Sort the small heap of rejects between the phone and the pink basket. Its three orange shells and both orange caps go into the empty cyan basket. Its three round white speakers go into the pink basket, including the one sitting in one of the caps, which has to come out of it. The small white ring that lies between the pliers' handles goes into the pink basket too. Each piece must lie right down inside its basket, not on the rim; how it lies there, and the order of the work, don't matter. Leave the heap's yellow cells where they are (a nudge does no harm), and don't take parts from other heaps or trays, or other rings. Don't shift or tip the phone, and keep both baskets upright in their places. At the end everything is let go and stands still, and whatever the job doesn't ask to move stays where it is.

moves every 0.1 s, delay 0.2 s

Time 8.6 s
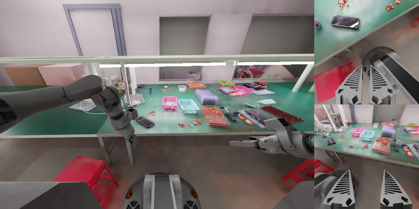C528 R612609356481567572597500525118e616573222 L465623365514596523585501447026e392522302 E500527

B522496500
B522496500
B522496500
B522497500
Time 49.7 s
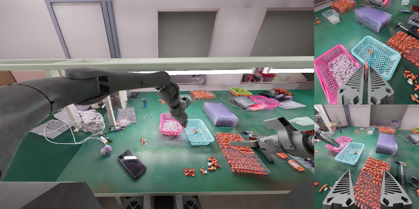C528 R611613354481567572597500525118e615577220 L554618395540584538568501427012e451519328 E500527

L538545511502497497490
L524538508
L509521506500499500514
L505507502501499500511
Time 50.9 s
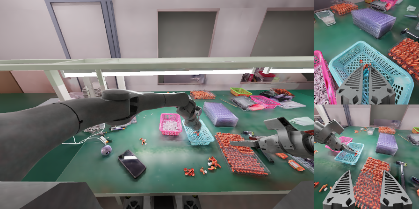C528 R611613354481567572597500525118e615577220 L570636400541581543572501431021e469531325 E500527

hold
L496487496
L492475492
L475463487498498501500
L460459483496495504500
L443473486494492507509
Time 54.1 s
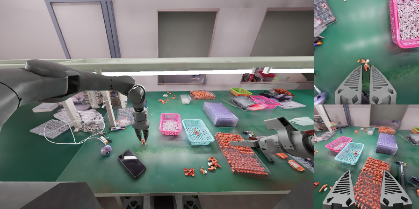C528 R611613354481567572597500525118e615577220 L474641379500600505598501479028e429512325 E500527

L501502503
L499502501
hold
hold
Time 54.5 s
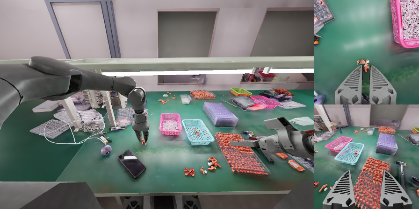C528 R611613354481567572597500525118e615577220 L475641381501600506598501479028e431511325 E500527

L499502500500500500471
L500503500500500500471
L500503500499500500488
L500502499499500500492
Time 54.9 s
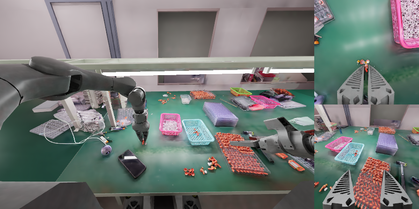C528 R611613354481567572597500525118e615577220 L475641381501600506598501479009e431511325 E500527

L500502498500500500492
L500502497500500500492
L500502497
L500502497
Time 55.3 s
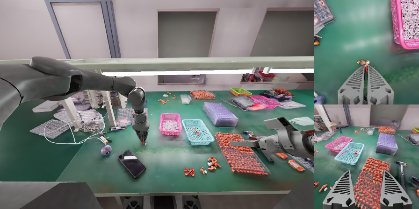C528 R611613354481567572597500525118e615577220 L475641381501600507598501479009e431511325 E500527

L500502497
L500502497
L500502497
L500502497
L500500497499500500520
L500499497499500500520
L500499497499500500517
L500499498
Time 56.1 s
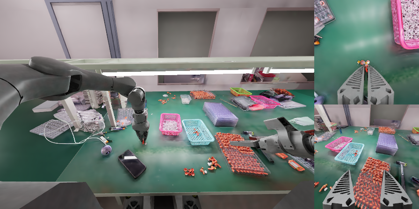C528 R611613354481567572597500525118e615577220 L475641381501600507598501480024e431511325 E500527

L500499498
hold
hold
L500500498
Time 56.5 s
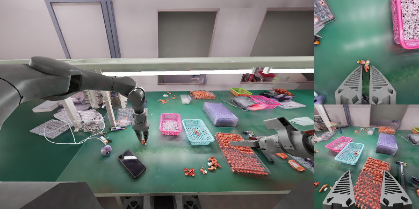C528 R611613354481567572597500525118e615577220 L475641381501600506598500480026e431511325 E500527

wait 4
L498500494499496500500
L497500488498492500500
L497499488498489500500
L498499488498488500500e497489497
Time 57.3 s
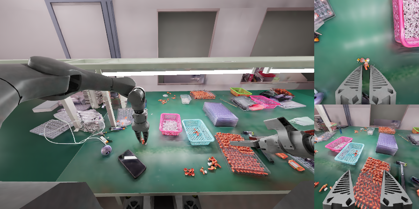C528 R611613354481567572597500525118e615577220 L475641378500600504599500484026e430510325 E500527

L498501493500493500489e502489499
L502499502502498500488
L503501502501500500493
L502503500
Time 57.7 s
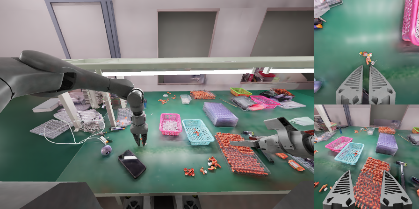C528 R611613354481567572597500525118e615577220 L473642374499600502600501495014e429508324 E500527

L501503500
L501502500
hold
hold
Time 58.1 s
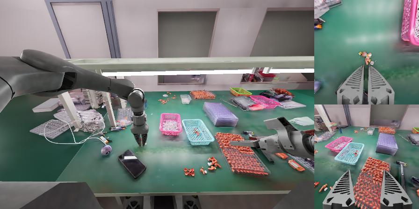C528 R611613354481567572597500525118e615577220 L474642374499600502600501494014e430508324 E500527

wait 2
L501501504
L500501507
L500500506
L501500503
L502500503
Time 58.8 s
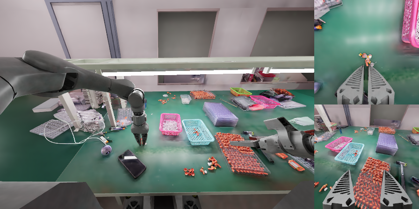C528 R611613354481567572597500525118e615577220 L473643375499600502600501495014e431508325 E500527

L502501503e508496501
L502501502e507496501
L502500502
hold
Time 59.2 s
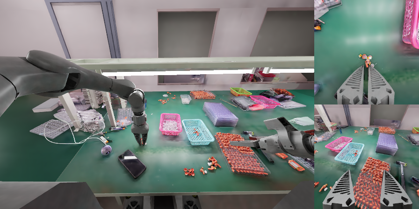C528 R611613354481567572597500525118e615577220 L474644376499600502600501495014e432508325 E500527

hold
hold
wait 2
L500501501500500500486
L500501501500500500486
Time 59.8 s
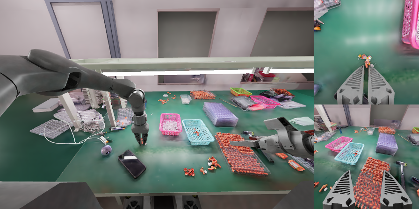C528 R611613354481567572597500525118e615577220 L474644376499600502600501495014e433508325 E500527

L500501500500500500494
L500501500500500500494
L500501500500500500494
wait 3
L500493500
L500486500
L500480500
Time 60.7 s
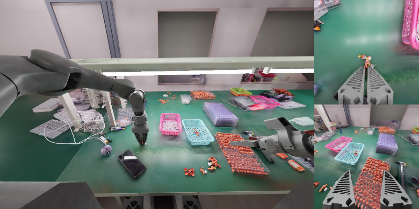C528 R611613354481567572597500525118e615577220 L474643376499600502600501495006e433507325 E500527

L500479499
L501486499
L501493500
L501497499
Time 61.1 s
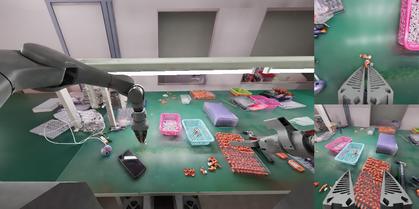C528 R611613354481567572597500525118e615577220 L473637377499600503600501495000e432504324 E500527

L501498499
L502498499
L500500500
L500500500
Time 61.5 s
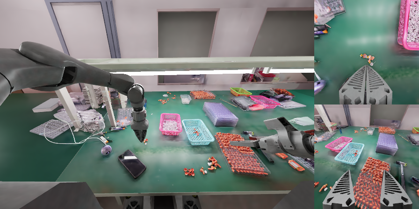C528 R611613354481567572597500525118e615577220 L473637376499600503600501495000e431504324 E500527

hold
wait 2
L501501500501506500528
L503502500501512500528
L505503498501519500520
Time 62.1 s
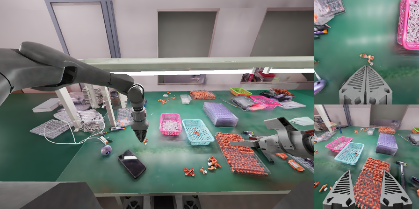C528 R611613354481567572597500525118e615577220 L474637377499600503599501489016e432504324 E500527

L506503498501523500500
L506504496500524499500
L506505496500524499500
L504506495500522500500
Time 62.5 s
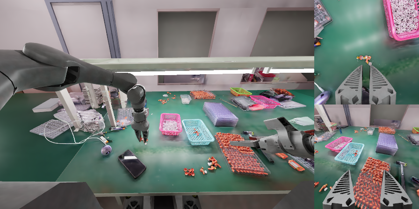C528 R611613354481567572597500525118e615577220 L476638377501600505593501462026e433504324 E500527

L505506494500519500500
L504507494499512499500
L502509495499506499500
L500510498
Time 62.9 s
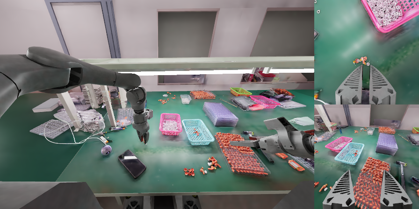C528 R611613354481567572597500525118e615577220 L478639376503600506580501440026e433506325 E500527

L501511499e507501502
L502507500e507499501
L502500504
L500500500500500500500 B500500500
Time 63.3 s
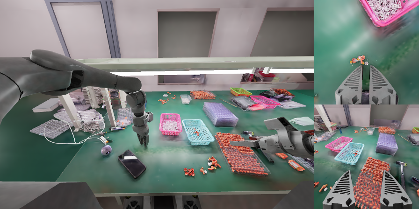C528 R611613354481567572597500525118e615577220 L477643375503600504579500438026e434507325 E500527

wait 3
L500500502
L500501503
L502501505501500500500
L503501505
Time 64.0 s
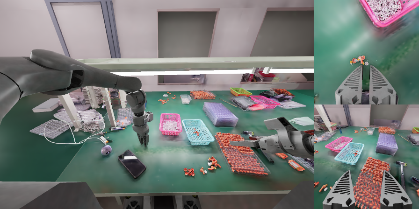C528 R611613354481567572597500525118e615577220 L477643375503600504579500439026e434507325 E500527

L505501506
L505501507e513497502
L505501506e514496502
L506499509
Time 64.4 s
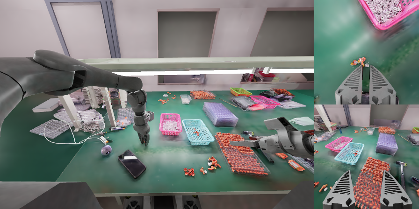C528 R611613354481567572597500525118e615577220 L478643376503600504579500438026e436507326 E500527

L507499509
L505500507
L503501504
L501501501
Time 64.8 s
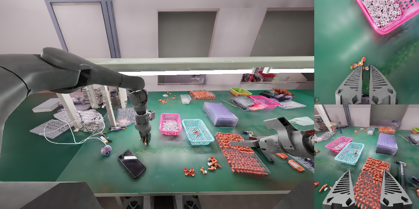C528 R611613354481567572597500525118e615577220 L480643379503600505579500439026e440507326 E500527

hold
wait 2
L500496501
L500490503
L502491510
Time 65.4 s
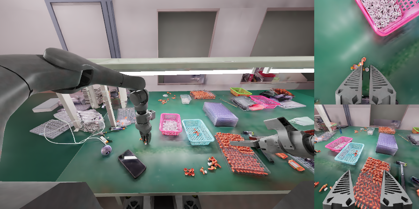C528 R611613354481567572597500525118e615577220 L480642379503600505579500439026e442507326 E500527

L505495516
L505499511
L505501508e518500501
L505501509e520500500
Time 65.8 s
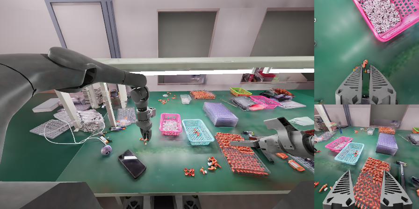C528 R611613354481567572597500525118e615577220 L482640384503600505579501439026e445506327 E500527

L506498514
L505499511
L501503505
L500507502
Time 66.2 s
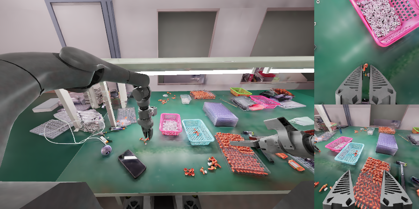C528 R611613354481567572597500525118e615577220 L484640387504600505579500438026e451507327 E500527

L499507502
L499506501e510500499
L499505501e509499499
L505500505
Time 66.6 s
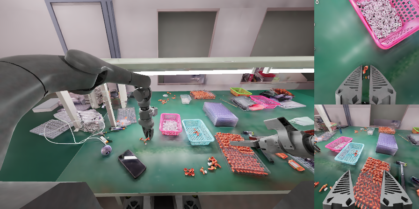C528 R611613354481567572597500525118e615577220 L482643387502600504579500439026e453508327 E500527

L503502503
L501502502
L501502501
hold
